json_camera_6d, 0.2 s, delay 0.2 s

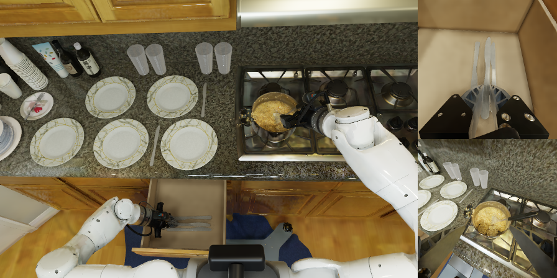R 289 -94 966, -22 -25 94, 92 -37 11, 84. L -144 381 1283, 65 36 67, 1 88 -47, 11. Camera 1144, -8 -46 -88
{"right": {"position": [0.289, -0.094, 0.966], "rotation": [-0.326, -0.894, -0.309, 0.920, -0.375, 0.114], "gripper": 0.084}, "left": {"position": [-0.144, 0.381, 1.283], "rotation": [0.763, -0.310, -0.567, 0.006, 0.881, -0.473], "gripper": 0.011}}

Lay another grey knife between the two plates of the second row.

{"right": {"position": [0.289, -0.094, 0.965], "rotation": [-0.325, -0.894, -0.309, 0.920, -0.374, 0.114], "gripper": 0.084}, "left": {"position": [-0.142, 0.372, 1.278], "rotation": [0.758, -0.303, -0.577, 0.006, 0.888, -0.459], "gripper": 0.000}}
